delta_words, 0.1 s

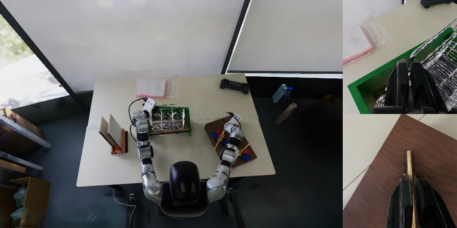R 341 1096 526, 15 82 54, 79 23 -57, 4. L -93 935 567, 55 47 69, 78 -2 -62, 4. Camera 1175, -2 87 49, 100 2 0

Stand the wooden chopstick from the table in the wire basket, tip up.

R right 2 up 1 tipright 1 close 4 L right 3 up 6 away 4 tipaway 3 cw 1 tipleft 1 close 4
